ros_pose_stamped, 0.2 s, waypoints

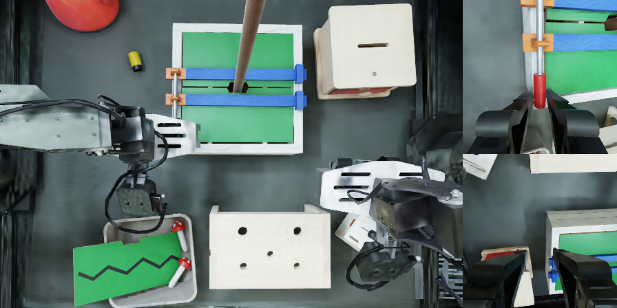R -4 -178 211, 18 8 -98, 1 100 9, 30. L 47 87 117, 1 -23 -97, -1 -97 23, 15. Camera -2 3 701, 3 -3 -100, 0 -100 3
right_pose: {position: {x: -0.0041, y: -0.1780, z: 0.2115}, orientation: {x: 0.009, y: 0.995, z: 0.043, w: 0.091}}
right_gripper: {position: 0.0298}
left_pose: {position: {x: 0.0468, y: 0.0871, z: 0.1171}, orientation: {x: 0.993, y: -0.003, z: 0.005, w: 0.117}}
left_gripper: {position: 0.0154}

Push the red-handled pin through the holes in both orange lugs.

right_pose: {position: {x: -0.0040, y: -0.1780, z: 0.2116}, orientation: {x: 0.008, y: 0.995, z: 0.044, w: 0.091}}
right_gripper: {position: 0.0299}
left_pose: {position: {x: 0.0519, y: 0.0861, z: 0.1169}, orientation: {x: 0.993, y: 0.000, z: 0.005, w: 0.116}}
left_gripper: {position: 0.0000}
